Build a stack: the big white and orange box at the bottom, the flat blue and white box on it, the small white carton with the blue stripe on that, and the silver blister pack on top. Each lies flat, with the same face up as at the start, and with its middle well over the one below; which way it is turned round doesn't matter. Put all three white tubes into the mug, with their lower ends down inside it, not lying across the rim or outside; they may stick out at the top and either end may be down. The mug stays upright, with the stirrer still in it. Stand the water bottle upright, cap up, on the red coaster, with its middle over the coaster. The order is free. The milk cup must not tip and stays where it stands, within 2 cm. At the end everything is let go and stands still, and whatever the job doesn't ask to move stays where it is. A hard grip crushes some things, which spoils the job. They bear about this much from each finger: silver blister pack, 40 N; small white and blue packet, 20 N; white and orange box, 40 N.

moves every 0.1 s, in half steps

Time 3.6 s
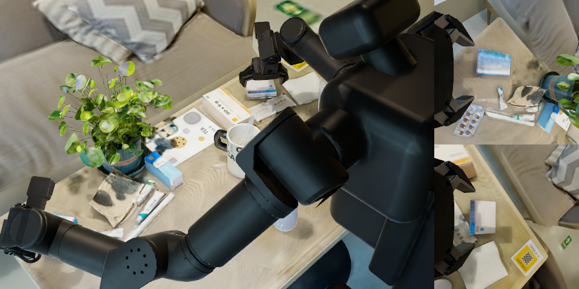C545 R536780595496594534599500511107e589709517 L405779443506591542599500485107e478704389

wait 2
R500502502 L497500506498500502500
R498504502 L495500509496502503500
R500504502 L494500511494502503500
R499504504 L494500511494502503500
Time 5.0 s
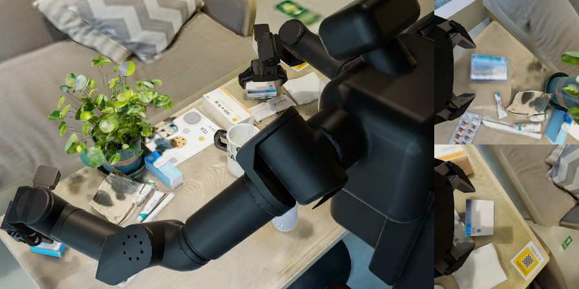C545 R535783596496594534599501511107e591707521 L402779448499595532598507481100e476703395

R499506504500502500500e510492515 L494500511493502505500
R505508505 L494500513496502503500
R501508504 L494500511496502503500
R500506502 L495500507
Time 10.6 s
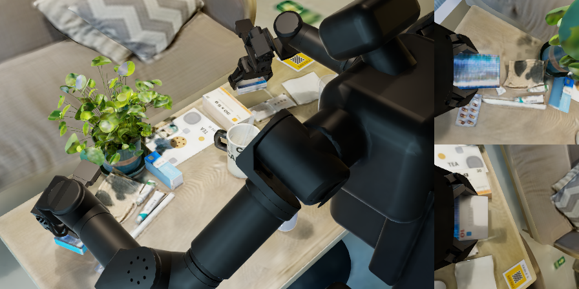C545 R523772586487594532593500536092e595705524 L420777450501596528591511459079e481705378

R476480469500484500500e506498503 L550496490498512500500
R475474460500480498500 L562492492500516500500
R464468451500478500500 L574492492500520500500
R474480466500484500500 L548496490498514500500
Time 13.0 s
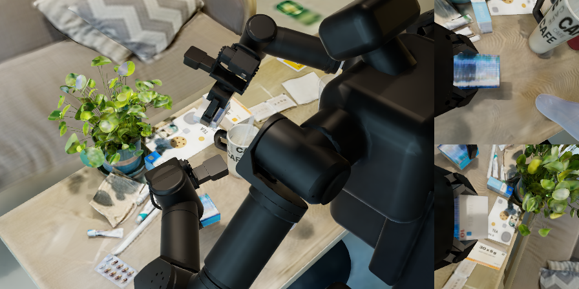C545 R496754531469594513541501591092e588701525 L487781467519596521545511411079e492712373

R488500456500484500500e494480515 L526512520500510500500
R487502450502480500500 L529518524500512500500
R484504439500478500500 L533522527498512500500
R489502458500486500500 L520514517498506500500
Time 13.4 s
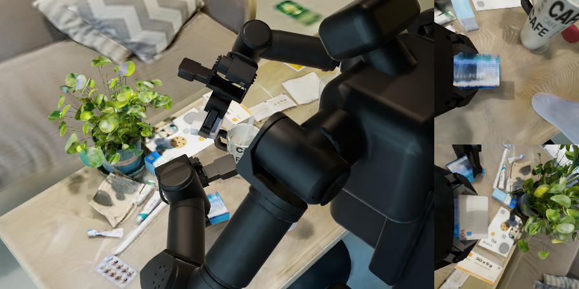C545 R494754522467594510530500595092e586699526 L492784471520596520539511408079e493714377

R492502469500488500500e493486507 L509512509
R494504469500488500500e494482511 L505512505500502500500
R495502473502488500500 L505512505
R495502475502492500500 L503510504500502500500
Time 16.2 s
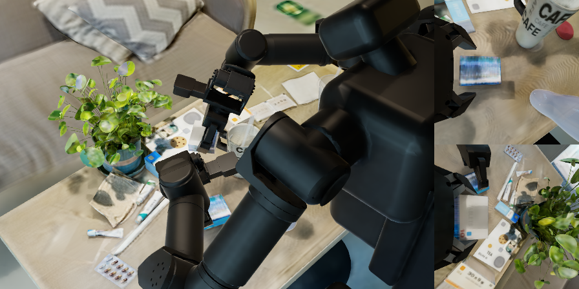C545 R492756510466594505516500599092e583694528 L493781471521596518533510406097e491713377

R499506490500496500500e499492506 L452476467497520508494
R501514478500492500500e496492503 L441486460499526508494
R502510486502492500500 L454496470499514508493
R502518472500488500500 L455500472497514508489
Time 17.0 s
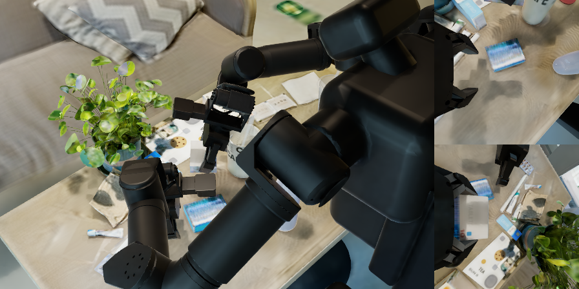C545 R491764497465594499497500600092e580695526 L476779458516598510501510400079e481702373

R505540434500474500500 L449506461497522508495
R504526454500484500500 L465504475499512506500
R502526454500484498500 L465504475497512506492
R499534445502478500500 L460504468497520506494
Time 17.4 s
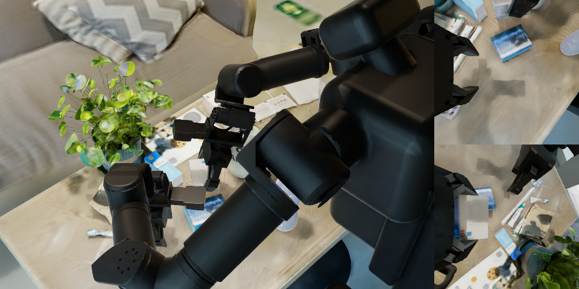C545 R492770486466594494483500599092e577696523 L469780452514599507488509401072e478698372

R501538434502474500500 L445504460497522508495
R501524462500486500500 L465502475497512506500
R500526468500488500500 L461504473497514508500
R499536462502484500500 L451506461497524508500
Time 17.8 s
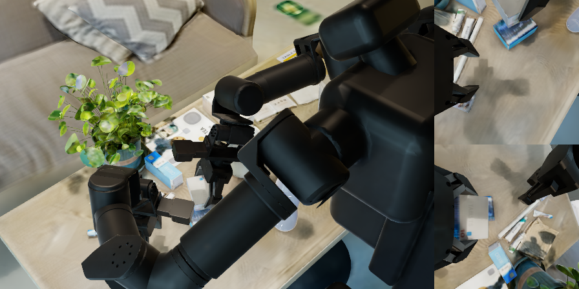C545 R491775479466594490472500596092e574697520 L463781448511599505476507403069e476696373

R504532458500484498500 L449504461497520508500
R501526476500490498500 L450502465499518508500
R499522492 L452504463497522508500
R499518492502496500500 L450504463497518508500
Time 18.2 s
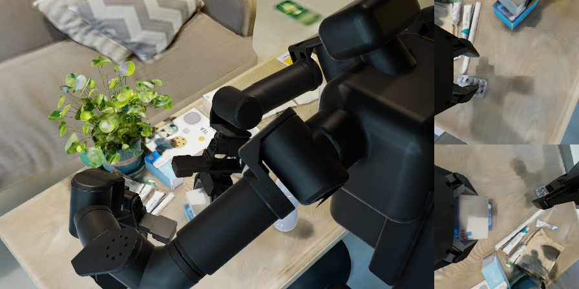C545 R492781473468594488464500593092e572697516 L452782439505600502458504409069e474692374

R501512492 L470502480499510506500
R501508496 L476500483497508504500
R500506498 L478502483497510504500
R500506498 L474502484499508504500
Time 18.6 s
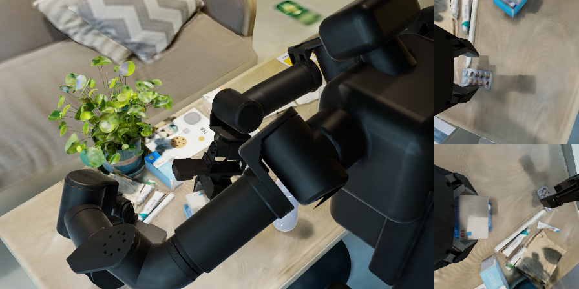C545 R492783472468594488464500593092e571698516 L447782436503600501451502413069e472691374

R500506498 L482502485500508502500
R500506498 L482500485497506504500
R500504498 L485500490
R500502498500500500515 L489500490500504502500
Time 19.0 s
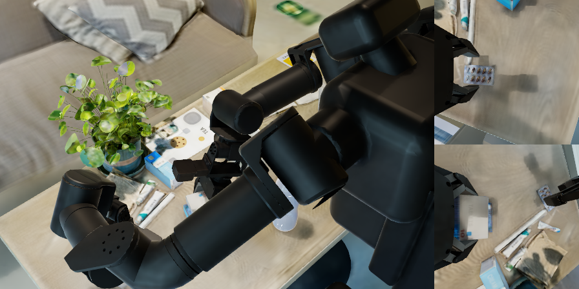C545 R492783472468594488464500593092e571698515 L445782434501600500448501415069e472690375

R500502498500500500515 L487500490500506502500
R500502498500500500512 L487500490
L487500490498504502500
L491502493
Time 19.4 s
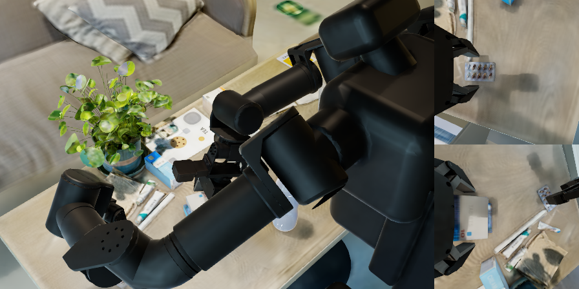C545 R492783472468594488464500593107e571698515 L442782432501600500444500417069e471690375

L494500497
hold
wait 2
R500492500 L500504500
R502484502 L498506500
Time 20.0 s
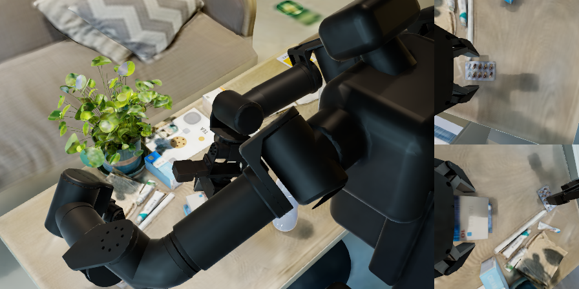C545 R492783471468594488463500593107e572698516 L442783432500600500444500417069e471690376

R505466505 L498512500
R511452511 L498514500
R520442517 L500518500
R529440524 L498518500
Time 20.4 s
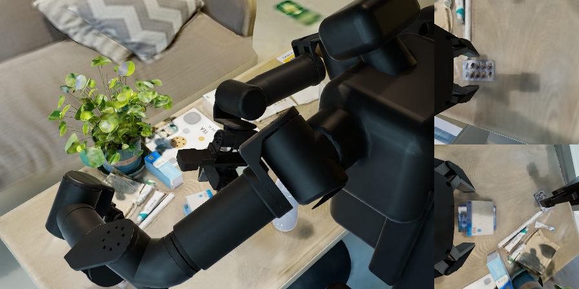C545 R496774473469594488464500593107e575696520 L442786432500600500444500417069e472691377

R525452522 L498514500
R529456522 L498512502
R541452528 L498514502502500502500
R544448534 L498514500
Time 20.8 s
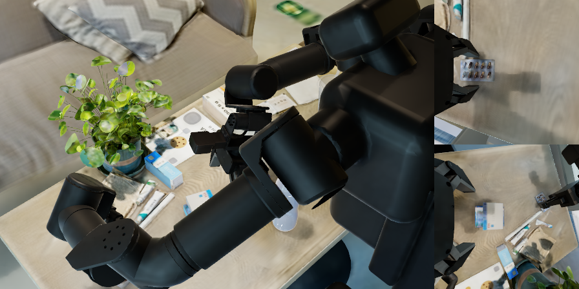C545 R504764478469594488464500593107e581694527 L441788432500600500444500417069e472692378

R525466522 L500510498
R527468522 L500508500
R541458526 L500510500
R544452534e541464544 L498510500
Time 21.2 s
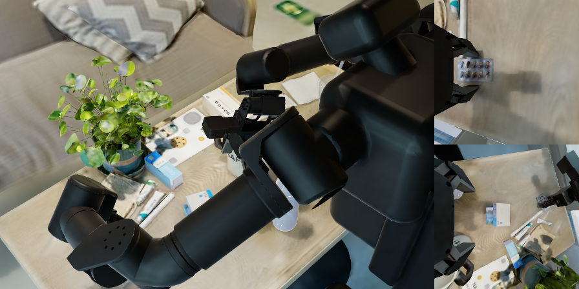C545 R511757482469594487464501593107e588692532 L442790432500600500444500417069e472692378

R531464524e528464536 L498506500
R525472524 L500504500
R526474518 L500504502
R524476519
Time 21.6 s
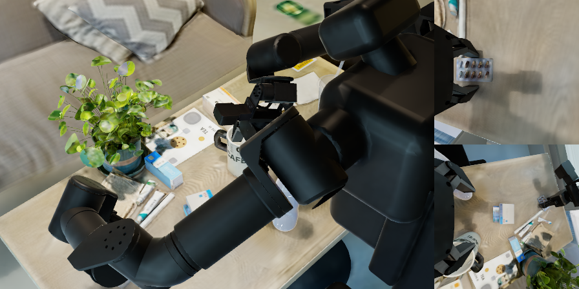C545 R517751486468594487464500593107e593686538 L442791432500600500444500417069e472693378

R518478517
R515482512e514474518 L498502500
R511486510e510474515
R511490510 L500502500
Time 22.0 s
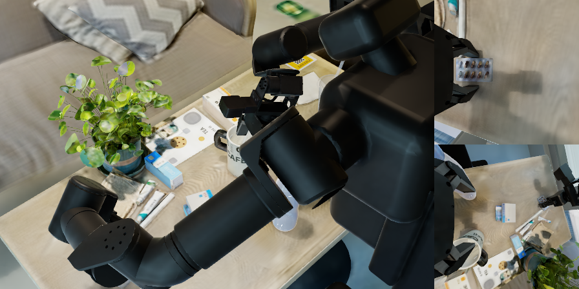C545 R519748488468594488464500593107e595683540 L441791432500600500444500417069e472693379

R509492507
R509490507 L500502500
R509490507 L500504500
R507490507
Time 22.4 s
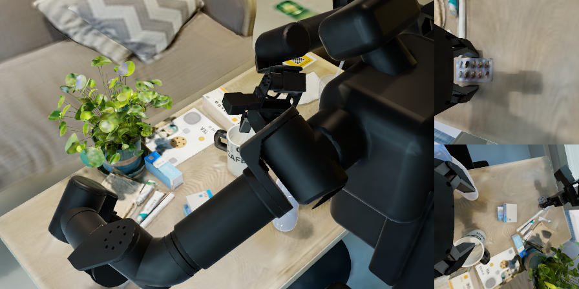C545 R521747489468594488464500593107e597682542 L441791432500600500444500417070e472693379

R505492505
R503494504e503484506
R501496504e501486506
hold
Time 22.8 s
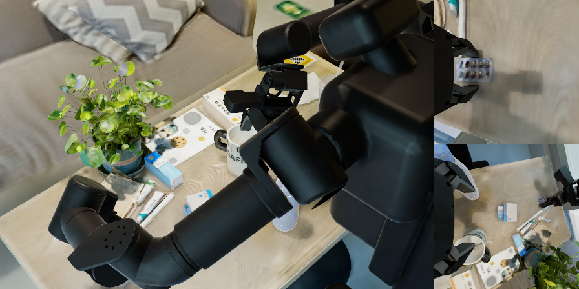C545 R521746490468594488464500593107e598680542 L441791432500600500444500417070e472693379

hold
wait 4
L500504498500500500495
L500504498500500500495
L500504498500500500489
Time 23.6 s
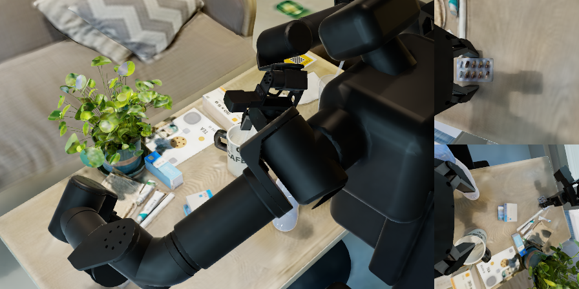C545 R522746490468594488464500593107e598680542 L441791432499600501444500417068e472693379

L502504498500500500489
L502500498500500500491
L504500499
L504500497
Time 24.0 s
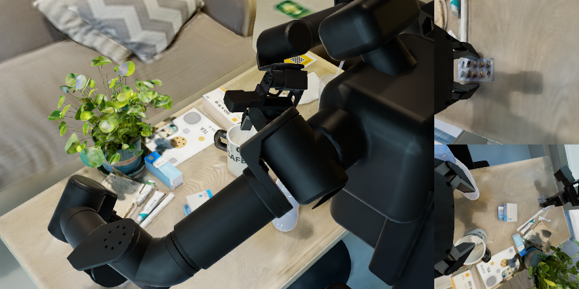C545 R522746490468594488464500593107e598680542 L441790432499600501444500417060e472692378

L504502497
L504502497
L504502499498500498491
L504502499498500498490
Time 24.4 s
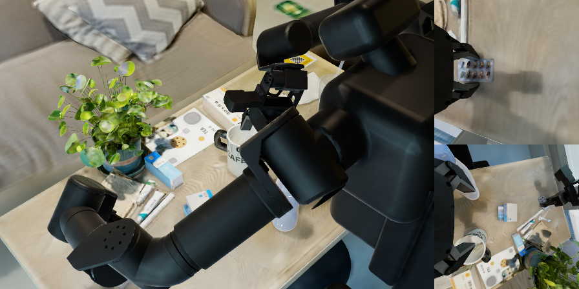C545 R522746490468594488464500593107e598680542 L441790432499600501444500417056e472692378

L502502498500500500493
L504504497500500500495
L504504497500500500495
L504504497
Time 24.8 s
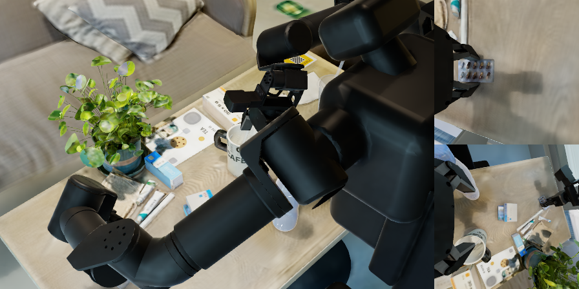C545 R522746490468594488464500593107e598680542 L441790432499600501444500417054e472692378

L504504497498500498506
L504504497
L503504496
L504504497
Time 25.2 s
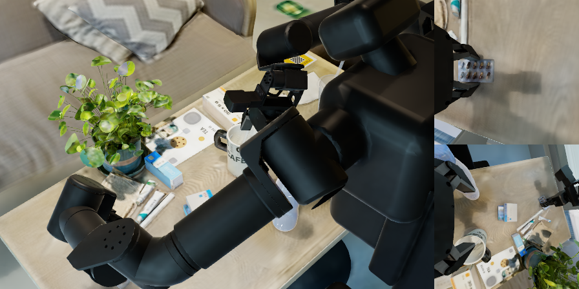C545 R522746490468594488464500593107e598680542 L441790432500600501444500417054e472692379

L504504497
L504504497
L504504497
L504504497
L504496499
L504490499
L511474506500494500500
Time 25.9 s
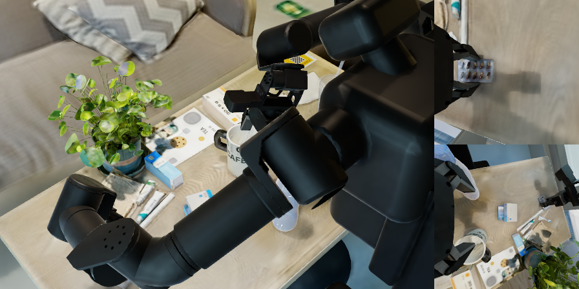C545 R522746490468594488464500593107e598680542 L442789432500600500444500417054e472692378

L517462510500488502500
L529458522502480502500
L542456530500472500500
L552462535500470498504
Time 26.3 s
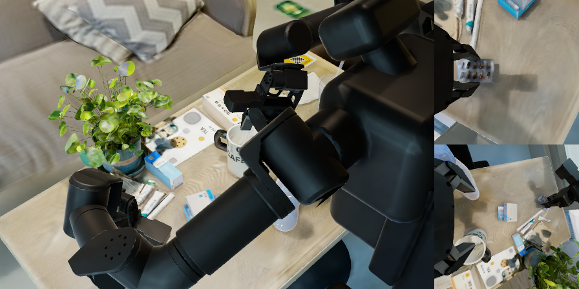C545 R522746490468594488464500593107e598680542 L449780438500600500461500408054e473691372

L554468537502470500500
L537480523500480500500
L541482526500480498500
L548478537500470500500
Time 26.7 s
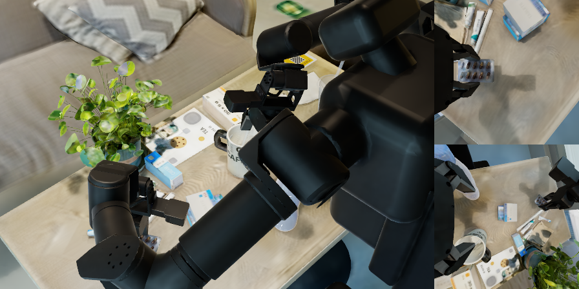C545 R522746490468594488464500593107e598680542 L457776444499600499480499402054e476692369

L544484532502480498500
L546486532502480498490
L548484537500470500490
L546488534502480498504
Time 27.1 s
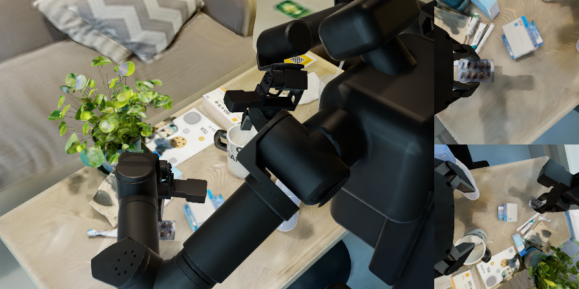C545 R522746490468594488464500593107e598680542 L466773451500600500498500400054e479697370

L544490532502480500490
L549488539500470500493
L548490533502480498493
L546496532502480498493
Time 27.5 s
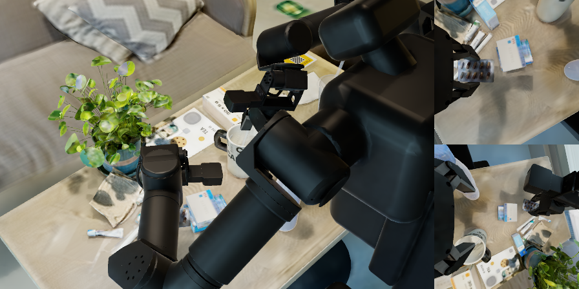C545 R522746490468594488464500593107e598680542 L474771457499600500516501401054e483704373

L552498537500470500490
L550498533500480498490
L550502533501480496490
L548504535500474500490
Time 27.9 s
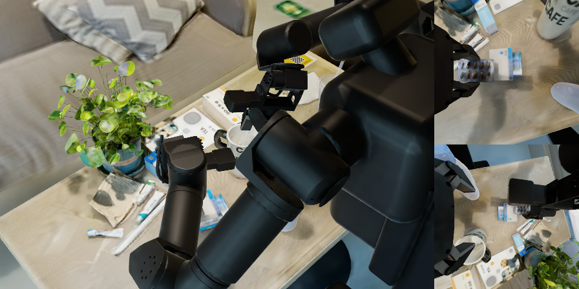C545 R522746490468594488464500593107e598680542 L481771463499600500532500405054e488710378

L548504533502480498490e511520536
L537506525500484498490e500508530
L525508524500486500490
L528510520500488500490
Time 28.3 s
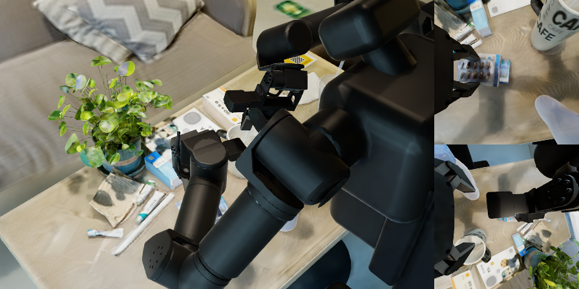C545 R522746490468594488464500593107e598680542 L489773469499600500546501411054e490715385

L520510513500490500490
L511506508e492496513
L507508505500496500490e487492510
L501508506500496502490
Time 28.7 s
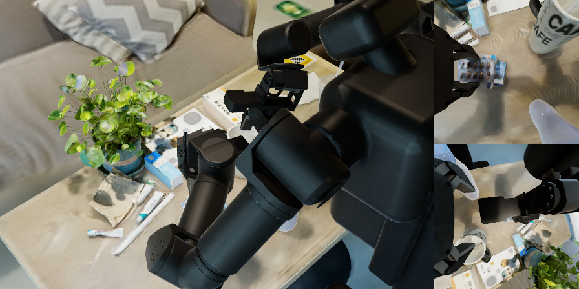C545 R522746490468594488464500593107e598680542 L492775471500600501550501413054e491715388

L507510505500496500490
L507508505
L505508505500496500490e492496511
L504510503e487492508
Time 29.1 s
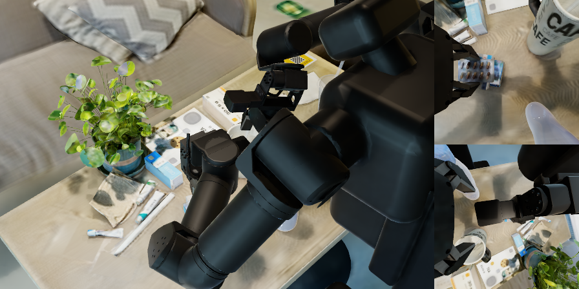C545 R522746490468594488464500593107e598680542 L494776472500600501553501415054e491716390

L498508500
L496506497498500500516
L496504497498500500516
L498500500500500500513
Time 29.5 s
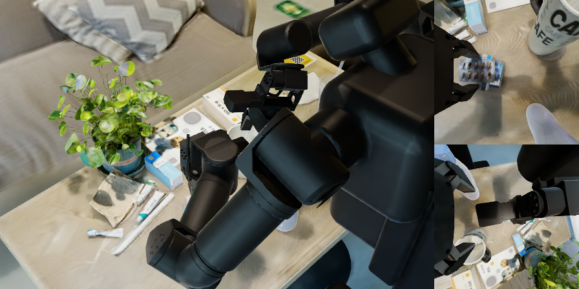C545 R522746490468594488464500593107e598680542 L493777472500600500553500415067e490715390

hold
hold
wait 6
L498492500
L498486500
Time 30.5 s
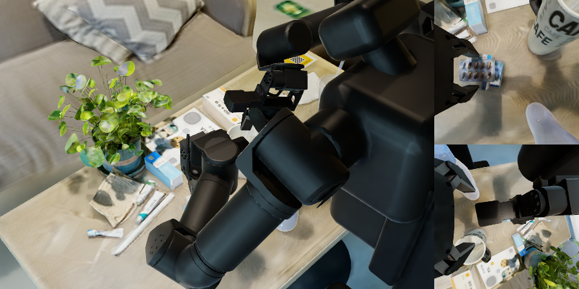C545 R522746490468594488464500593107e598680542 L494777472500600500552500415069e489714390

L482476498500502500500
L466468496
R497508496 L445470491502504498492e456460482
R493514493 L433478489503506496492e453454478
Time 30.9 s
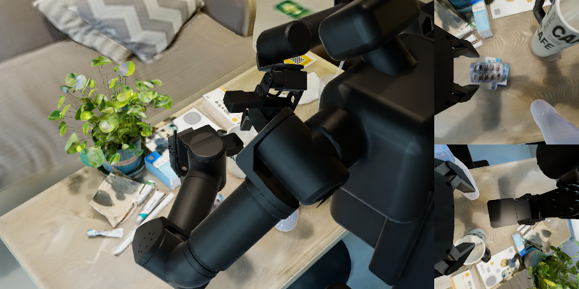C545 R521747490468594488464499593107e597680542 L487772470503600501550500413065e484710387

R495516491 L433482489502504500494
R491522491 L437490490502502498490
R485530488 L431498487503502496491
R486536484 L417498485502502498494
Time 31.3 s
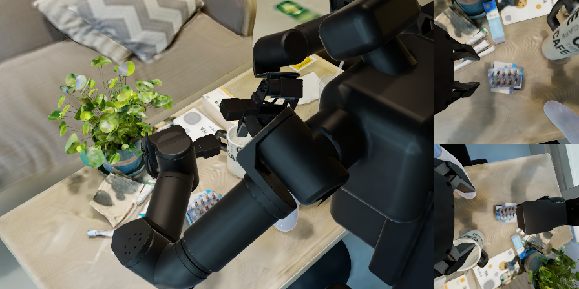C545 R519751488468594488464499593107e595683540 L474770468505600503547500412054e479704383

R492526487 L443498490
R488532484498500500495 L443500490500502500492
R480544481498500500495 L437504488501504496492
R481554477 L418502483502502498494
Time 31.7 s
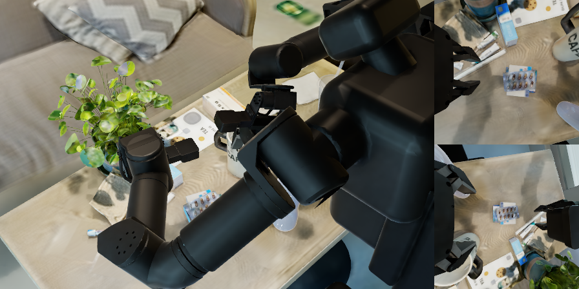C545 R515759486468594488463500593103e592687538 L462771466508600504544500410047e476700382

R486538484 L443502488
R486536484 L443504488500502498500
R480546481 L437508488501504496500
R481554475 L419506485502502498500
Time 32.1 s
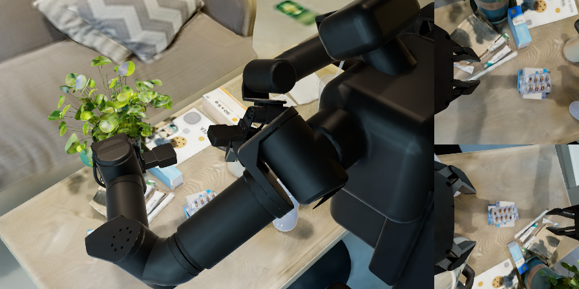C545 R512767482468594487463500593102e589690534 L451772463510599505541500409046e474697382

R488538482 L445504491
R490530487 L443506488500500498500
R485532488 L437510488501504496500
R488534484 L427512486501504496500
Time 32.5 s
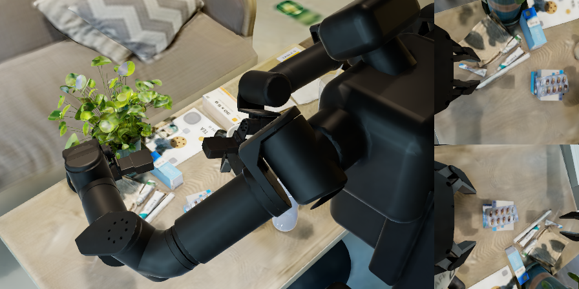C545 R509774480468594487463500593102e586693531 L439774460512599505538500407046e472696386

R492524487 L449510491
R495516491 L459508492500500498500
R495512493 L462510495500502498500
R495512493 L464510495500502498500
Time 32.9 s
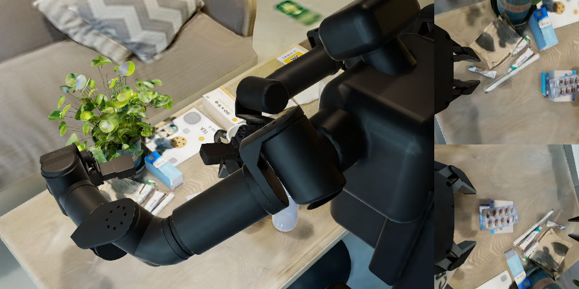C545 R508777479468594487464500593102e584695529 L430776459514599506536500407046e471695393

R497510494 L470508496
R497508496 L476506495500500498500
R499506496 L482504496
R498502498 L486504498
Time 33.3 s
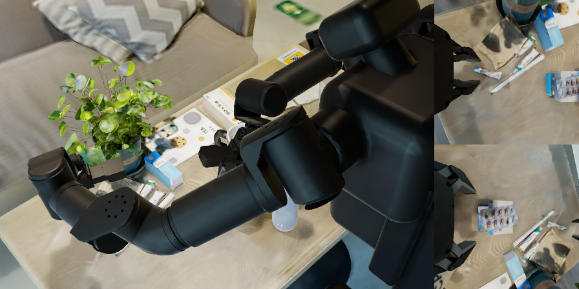C545 R507778478468594487464500593102e584695528 L426777458515599506536500407046e470694398

L488504498
Re503508494 L488504498500502500500
Re503510494 L486504498
R499500496 L488504498
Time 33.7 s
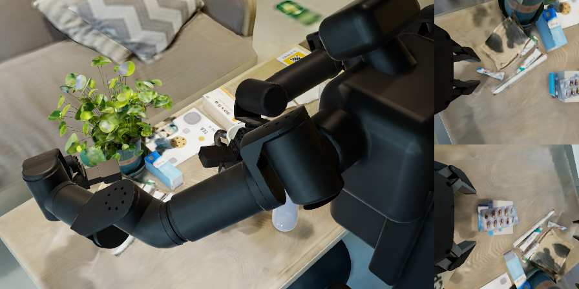C545 R507778478468594487463500593102e584696527 L424777458516599507535501406046e469693401

L492504499
L496502499
hold
hold
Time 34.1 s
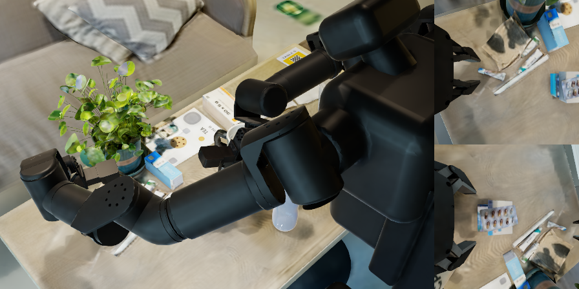C545 R507778478468594487464500593102e584696527 L423777457516599507535501406046e469692403

hold
hold
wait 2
R500506500 L500504500500504498484
R498510500 L502508500500506498484
